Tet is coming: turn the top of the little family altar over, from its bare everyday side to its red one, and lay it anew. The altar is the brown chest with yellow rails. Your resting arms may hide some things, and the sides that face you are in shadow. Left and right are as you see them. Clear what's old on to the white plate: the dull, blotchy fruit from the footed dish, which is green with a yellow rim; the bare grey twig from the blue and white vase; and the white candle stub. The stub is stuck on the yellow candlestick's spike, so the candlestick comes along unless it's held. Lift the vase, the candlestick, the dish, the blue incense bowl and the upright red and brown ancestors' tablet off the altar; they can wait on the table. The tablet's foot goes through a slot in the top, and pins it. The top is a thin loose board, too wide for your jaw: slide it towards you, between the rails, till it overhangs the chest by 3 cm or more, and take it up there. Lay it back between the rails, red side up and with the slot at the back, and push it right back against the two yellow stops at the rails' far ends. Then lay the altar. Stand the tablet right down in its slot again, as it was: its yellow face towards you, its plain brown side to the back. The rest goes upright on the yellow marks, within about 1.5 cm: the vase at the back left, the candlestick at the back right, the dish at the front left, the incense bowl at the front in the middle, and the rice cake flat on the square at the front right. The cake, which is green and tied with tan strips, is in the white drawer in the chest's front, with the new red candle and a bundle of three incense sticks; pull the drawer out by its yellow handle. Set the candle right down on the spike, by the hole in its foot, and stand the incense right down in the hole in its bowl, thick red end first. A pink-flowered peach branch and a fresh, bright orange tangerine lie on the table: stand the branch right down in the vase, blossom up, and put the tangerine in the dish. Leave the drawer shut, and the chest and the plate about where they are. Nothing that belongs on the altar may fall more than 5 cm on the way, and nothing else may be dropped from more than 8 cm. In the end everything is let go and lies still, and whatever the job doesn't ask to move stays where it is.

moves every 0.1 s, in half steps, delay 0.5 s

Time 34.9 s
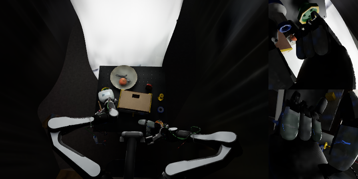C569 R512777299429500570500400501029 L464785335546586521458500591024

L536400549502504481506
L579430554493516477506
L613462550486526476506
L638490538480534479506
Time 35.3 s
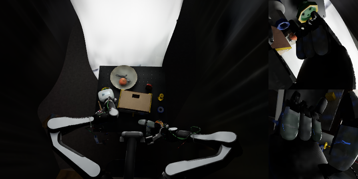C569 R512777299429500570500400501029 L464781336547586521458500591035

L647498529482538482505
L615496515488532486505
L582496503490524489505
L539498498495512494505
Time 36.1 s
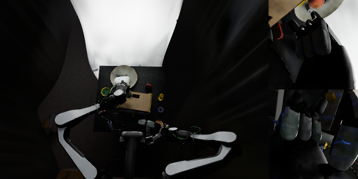C569 R512777299429500570500400501029 L493768346565576494484522596037

L501496502500500500505
hold
hold
hold
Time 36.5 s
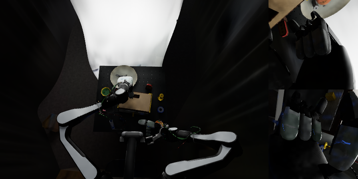C569 R512777299429500570500400501029 L497768346566574488489525596037

hold
hold
hold
hold
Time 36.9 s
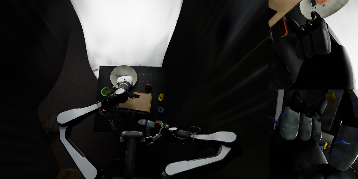C569 R512777299429500570500400501029 L497767346566574488489525596038

hold
L499516498
L498534496
L499534498
L501530497
L503514496
L503508492500504500500
L500506478
L496506466
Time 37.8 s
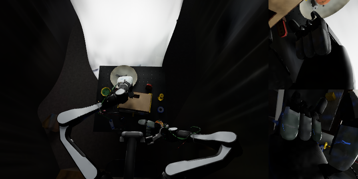C569 R512777299429500570500400501029 L497770346566574489489524596038

L493506454
L489506447
L489508443
L486508442
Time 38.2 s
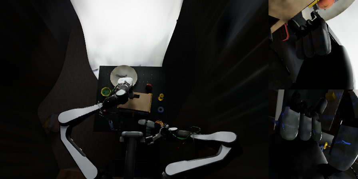C569 R512777299429500570500400501029 L498772346566574488490524596038

L485508449
L484508459498498501500
L487508475
L491508487
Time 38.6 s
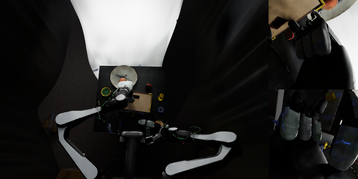C569 R512777299429500570500400501029 L498772339566574489491523597038

L494508492
L495508494
L495508494
L495508494
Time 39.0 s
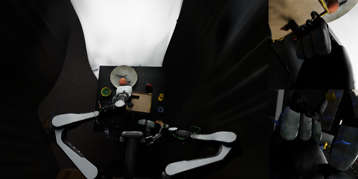C569 R512777299429500570500400501029 L496772332567574489491523597038

L495506494
L495506494
L495506496
L495506496
L498504496
L498504496
L497506486
L495510473496502502500
L494508462
L494508458
L495508455
L494508454
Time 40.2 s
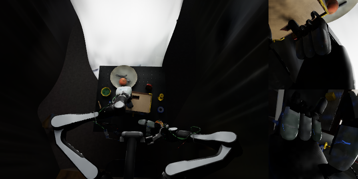C569 R512777299429500570500400501029 L496772331567573490490522597038

L496508457
L497506463496500500500
L500506473
L502508481
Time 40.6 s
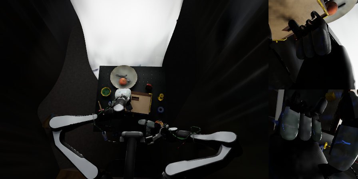C569 R512777299429500570500400501029 L494772327567574490490522597038

L502508486
L503506487
L503506487
L503506487
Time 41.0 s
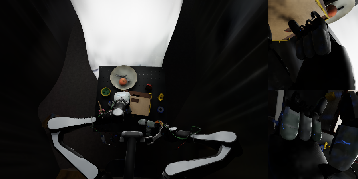C569 R512777299429500570500400501029 L493772322567574491489521597038

L503506487
L503506487
L502508472
L500508455494504501500
L499508453494502501500
L500508460
L501508470
L503506479495502498500
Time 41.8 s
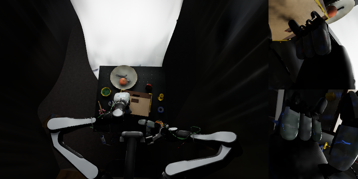C569 R512777299429500570500400501029 L493772321567574492489521597038

L504506482495502498500
L505508484495502498500
L504508487495502498500
L504508487496502500500
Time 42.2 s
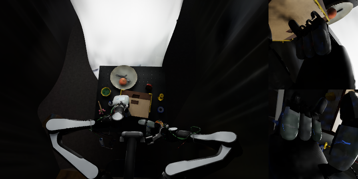C569 R512777299429500570500400501029 L492772317566575492488521597039

L506506486494502501500
L506506486494502501500
L504506487495502498500
L504506487495502498500
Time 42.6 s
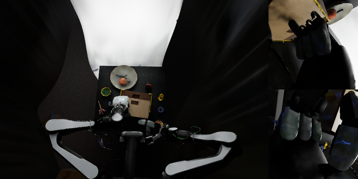C569 R512777299429500570500400501029 L492772316567574492488521597039

L504508487493502499500
L504506487493502499500
L506506486495502498500
R486494521500514504500 L509480500498502496500
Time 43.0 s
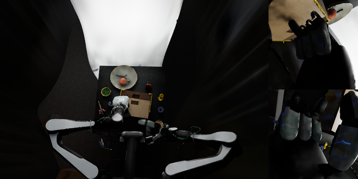C569 R512777299429500570500400501029 L492772316566574492488521597039

R472488541501528506500 L512454514499502494500
R471492553504528503500 L514432513505512497500
R477496556503528501500 L515416517515524499500
R481502541501516497500 L522408518528546506496
R481506525498504496500 L531412513533564512500
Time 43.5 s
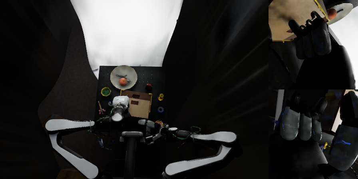C569 R512777300431501572500400501029 L492772316566574491488522597039

R485504510498500501468 L539412514541570515500
R491500505499500503468 L539414511546570515500
R496500500500498500481 L536416509549568518500
L535418507552566518500
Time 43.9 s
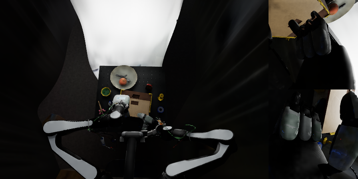C569 R510776311447499585500400500029 L491764314559579482500522597039

R496494502 L532420506555562519500
R495488503504500503500 L530420507557558520500
R504470507502502504500 L528420506562554520500
R509458509501502502500 L528418506564552519500
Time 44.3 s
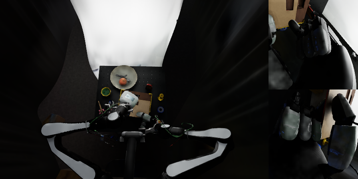C569 R508777313448500586500400500004 L494753315536591478539506592039

R518454513492510520500 L527420504564550519500
R522458518485514537500 L526418507565546518500
R514452513478514558500 L524416508567540517500
R504448512475516569500 L522416509566536516500
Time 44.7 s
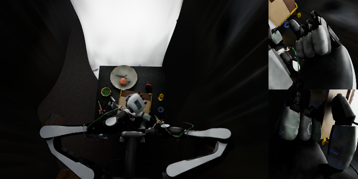C569 R508776314448500586499400500004 L498740316508600505579491561039

R496442509475518578500 L521430505552528510495
R489440505476518582500 L517442503540518504495
R486436503478518585500 L510462502522510500500
R479436502477520588500 L507476501509504495500
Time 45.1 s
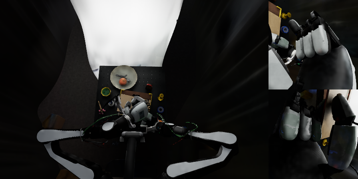C569 R509768314452499588518402508004 L502727318497588547596490525039

R482434505480522589500 L504480500506502495500
R483432506483524590500 L504478503506502495500
R495448507489520571500 L504482500504502495500
R504466507494516550500 L504480503506500495500
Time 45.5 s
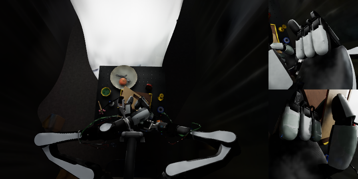C569 R508756317467493594566427517004 L505716318500569572600495505036

R504484503497508524500 L503484501505500497500
R501496502498504510500 L502490499
L502494499
hold
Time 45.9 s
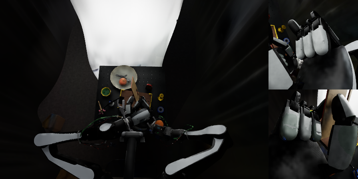C569 R508743320489492599597477508004 L506716318500568573600495504035

hold
hold
hold
hold
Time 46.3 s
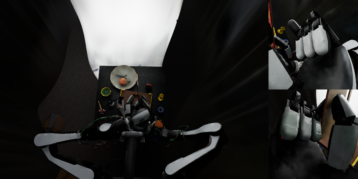C569 R508740321496493600600493503003 L506714318501567574600494504035

hold
L498512519491498500500
L496524536482496500500
L497538547474498502500
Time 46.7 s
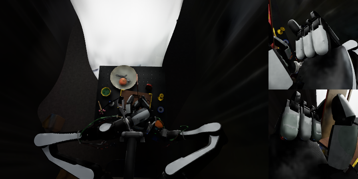C569 R508740321496493600600493503003 L506714319501567575600494504035

L500550545469500500500
L502546535475500499500
L501542529483500502500
L503528523491500500500
L504516521499500498500
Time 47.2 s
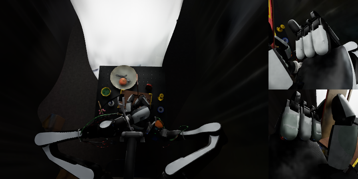C569 R508740321496493600600493503003 L506717321501573569600494504035

L502506513502500499467
L500506504500500500467
L501502502500500500480
hold
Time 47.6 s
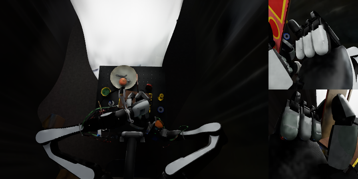C569 R508740321496493600600493503003 L506725327502582557600495504035

hold
hold
hold
hold
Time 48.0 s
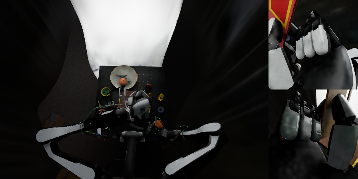C569 R508740321497493600600493503003 L507726329502582558600495504005

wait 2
R499498498500500500535
R499498498500500500535
R498502496498498501527
R499506494497498499516
R497518468495498498511
R496530444493500499508
R517506433494502496506
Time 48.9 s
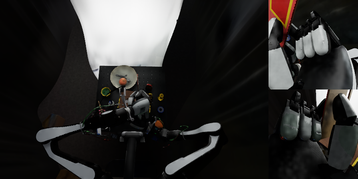C569 R508740321497492600600493503012 L507727329502582557600495504003

R536476434495504494505
R562460455497510481505
R579462474498514470505
R599474501502518456505 L510496470508508512500
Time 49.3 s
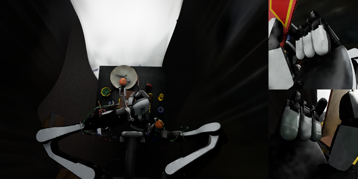C569 R508741317496492600600492504027 L507727329502582557600495504003

R614482521509522446505 L518494439518516522500
R631488537512524436505 L519522432525522545500
R640492541512524431505 L515548441533524562500
R629510551510518441505 L507578461531522574500
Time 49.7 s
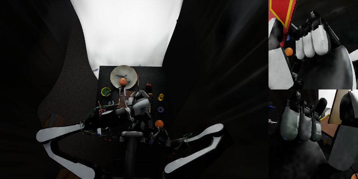C569 R513737306497495600599486502028 L507727329502582557600495504003

R616530560508514453500 L504596469525522579500
R590558567502510472500 L508598471522524579500
R570576568497508486500 L510596470522528579500
R540566547495504496500 L511596470519530578500
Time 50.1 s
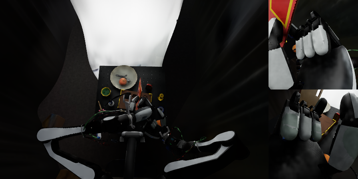C569 R532736309507493600589456491029 L509728321492571570599516495003

R517546525 L508598471519530578500
R502522508 L509596473518532576500
R499510503 L508596471516532575500
L500586478513524565500
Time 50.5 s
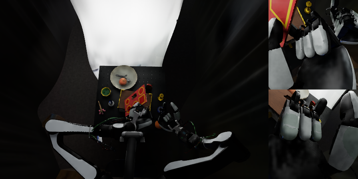C569 R552742320512486598574435482029 L508743317471545585576565492003

L491576487512518554500
L497554495509510531500
L504534498505504511500
L506516499
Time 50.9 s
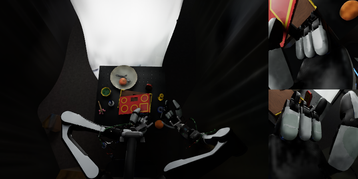C569 R556750324513488598572433482029 L508760314474515595531595493003

L503504501
hold
hold
hold
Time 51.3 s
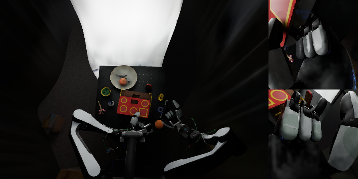C569 R556750324513488598572433483029 L507773312482501598501600499003

hold
L496508502499496503500
L496518502499494503500
L498518501
L502516499
L502508499500502500534
L502502499502502499534
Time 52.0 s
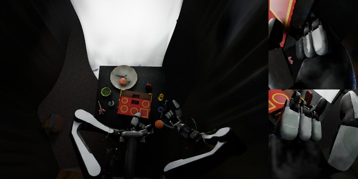C569 R556750325513488598573433482029 L508774312483501599501600500003

L501502493500502500526
L502506486496502500515
L505514453494504501510
L510518419493506499507
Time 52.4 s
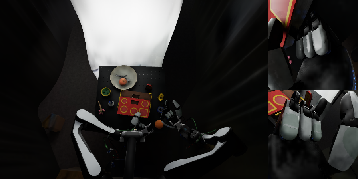C569 R556750325513488598573433482029 L508776313481500598500600500005

L493488425495498487506
L474452448498490474505
L467422474495478451506
L464414487488468432506
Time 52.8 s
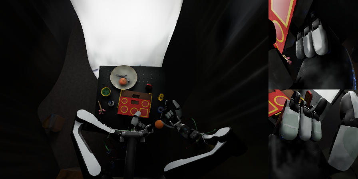C569 R556750325513488598573433482029 L508776312481499598501600501026

L462420499484462425506
L448432513482458429506
R468496481489506519496 L431450533482448433507
R436494463481510537500 L417464549482440438507
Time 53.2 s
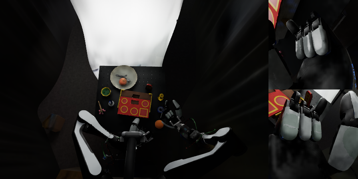C569 R556750325513488598573433482029 L505773301476505597514599498028

R405490445471516557492 L406480563481438440508
R396490441463522568493 L397488575482434442507
R391504443456522572489 L388490579480434443509
R386518448451518572491 L382490582482434442508
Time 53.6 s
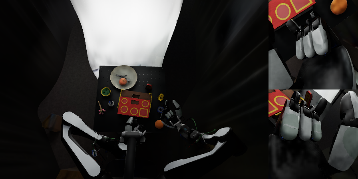C569 R556750325515490598573434482029 L499760300460535585562579497030

R382542457447514567489 L385492583482438442509
R375558462444510562493 L389496581481446445508
R368572461442504554493 L403510578476454447508
R364574462441502548500 L413522576473462451507
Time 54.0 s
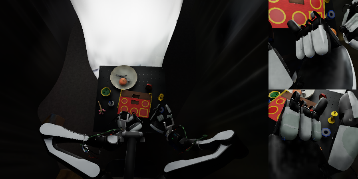C569 R542749316528516595590460480024 L486758309454568557587546516033

R368576461445500537500 L433542572467472456507
R376578464447500529500 L449556571462482461507
R411560467458500519492 L466564562458486465507
R444542470469500509492 L482566554457492468506
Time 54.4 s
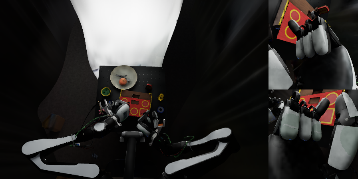C569 R525758310526558577596490475013 L469759322472592528589514544037

R473518482484500504500 L503548528466500477506
R488506495 L515528508477504485505
R495500498 L516512496487504491505
L510506497494504496505
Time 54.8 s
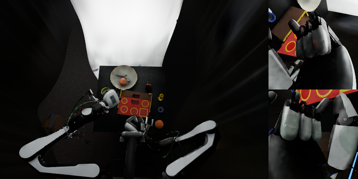C569 R508772305516584552596500471009 L460765333497600504582500557040

L504502500499502498505
L503500501500500500505
L501500497498500501505
hold
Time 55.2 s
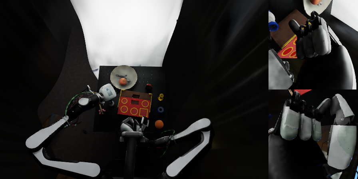C569 R501778301512591540596500471000 L458774339516597480579500561041

hold
hold
hold
hold
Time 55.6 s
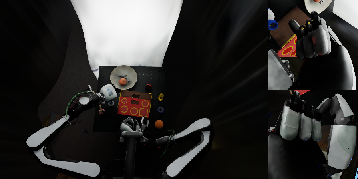C569 R501778301512591540596500471000 L459775339516596478580501560041

R506498526502502499500 L498522496487500493500
R515496551504504500500 L494546492475498486500
R517494561504504500500 L506554477469502484500
R519496560 L525548465470506481500
